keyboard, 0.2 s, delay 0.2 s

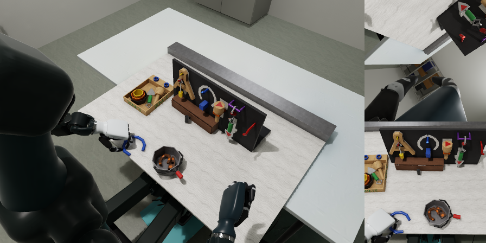R 185 687 307, 66 46 60, -35 -52 78, 23, tips -6 71 200, 0 112 197, -12 80 139, -35 88 135, -57 99 133. L -246 921 604, 9 97 -24, 94 0 34, 10, tips -15 87 186, -7 153 171, 5 111 123, 28 117 119, 51 127 115. Camera 942, 0 77 63, 100 0 0

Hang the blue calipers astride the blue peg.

R> z2 L> a1 r19 s2 x10
